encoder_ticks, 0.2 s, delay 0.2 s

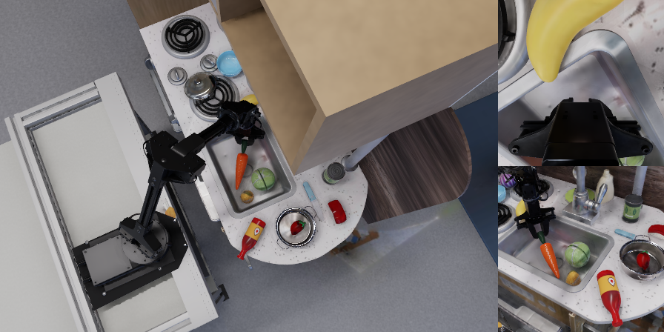R joints 28 35 5 -3 57 -26, 318 158 61, -8 -12 -99, 84 -55 0, 17. Camera 202 -130 1060, 9 21 -97, 91 -41 0
2367,2443,2106,2009,2696,1750,17

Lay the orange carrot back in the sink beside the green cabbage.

2368,2472,2109,2007,2664,1752,0
